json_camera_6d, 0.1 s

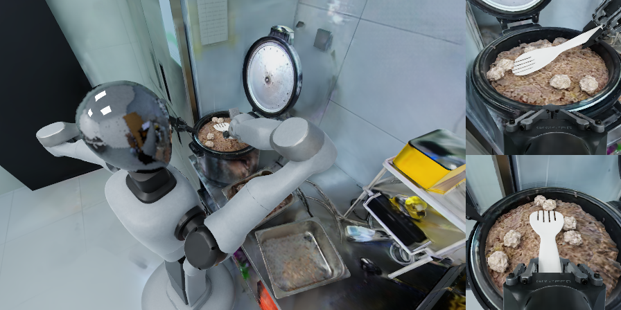R -21 -102 1064, -20 2 98, 95 -24 20, 34. L -205 -127 1127, 79 33 52, 14 72 -68, 0. Camera 1019, 0 -69 -73
{"right": {"position": [-0.021, -0.102, 1.064], "rotation": [-0.239, -0.971, -0.027, 0.951, -0.240, 0.196], "gripper": 0.034}, "left": {"position": [-0.205, -0.127, 1.127], "rotation": [0.600, -0.605, -0.524, 0.139, 0.723, -0.677], "gripper": 0.000}}

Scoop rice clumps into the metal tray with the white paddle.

{"right": {"position": [-0.024, -0.103, 1.068], "rotation": [-0.252, -0.967, -0.026, 0.948, -0.252, 0.193], "gripper": 0.000}, "left": {"position": [-0.208, -0.122, 1.131], "rotation": [0.610, -0.607, -0.509, 0.143, 0.717, -0.683], "gripper": 0.000}}
